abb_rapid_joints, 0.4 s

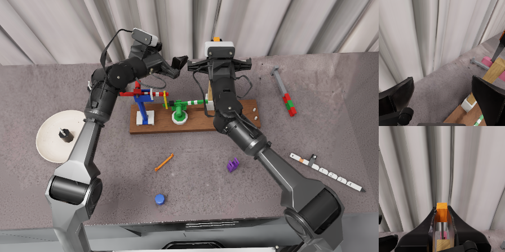R joints 38 103 -99 -85 35 87, 510 -76 318, 100 2 -5, 2 -100 -1, 14. L joints -14 114 -122 -35 44 34, 532 47 259, 68 -60 -42, -64 -77 6, 89. Camera 2 9 852, 45 -1 -89, -3 -100 0
T_ROB_R: MoveAbsJ [38.4,102.5,-98.9,-85.3,35.0,87.5], vmax, fine, tool0;
T_ROB_R: g_MoveTo 14.3;
T_ROB_L: MoveAbsJ [-14.2,113.9,-121.8,-35.1,43.5,33.7], vmax, fine, tool0;
T_ROB_L: g_MoveTo 88.9;

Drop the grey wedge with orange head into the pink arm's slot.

T_ROB_R: MoveAbsJ [38.5,102.4,-96.3,-89.0,35.6,91.3], vmax, fine, tool0;
T_ROB_R: g_MoveTo 0.0;
T_ROB_L: g_MoveTo 90.1;
